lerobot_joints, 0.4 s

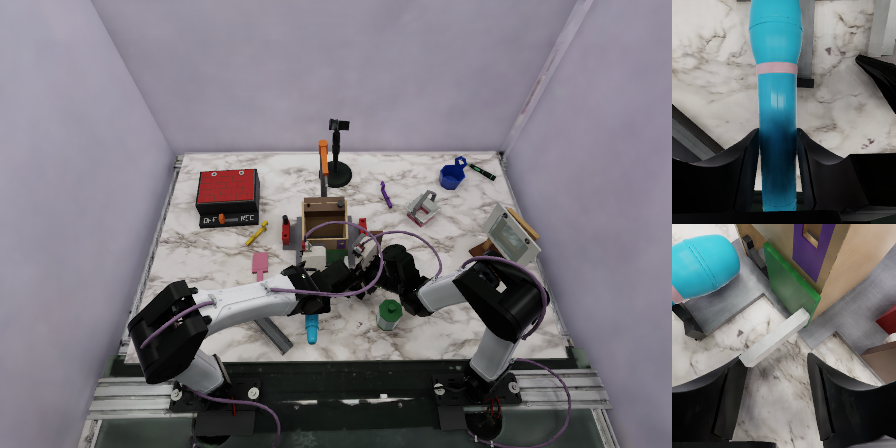R joints 38 101 31 43 -14 -7, 298 -25 28, 53 72 -45, 80 -60 -1, 58. L joints -58 88 54 -40 -28 -56, 204 85 67, 53 4 -85, 4 -100 -2, 34. Camera -158 45 954, 56 -2 -83, -2 -100 2
{"right_j1.pos": 37.5, "right_j2.pos": 101.2, "right_j3.pos": 30.6, "right_j4.pos": 43.3, "right_j5.pos": -14.1, "right_j6.pos": -7.3, "right_grip.pos": 67, "left_j1.pos": -58.5, "left_j2.pos": 87.9, "left_j3.pos": 54.2, "left_j4.pos": -39.9, "left_j5.pos": -28.1, "left_j6.pos": -56.4, "left_grip.pos": 39}

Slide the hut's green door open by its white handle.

{"right_j1.pos": 37.6, "right_j2.pos": 100.6, "right_j3.pos": 30.6, "right_j4.pos": 44.3, "right_j5.pos": -13.0, "right_j6.pos": -7.0, "right_grip.pos": 66, "left_j1.pos": -58.4, "left_j2.pos": 88.8, "left_j3.pos": 56.0, "left_j4.pos": -39.4, "left_j5.pos": -27.2, "left_j6.pos": -56.1, "left_grip.pos": 0}
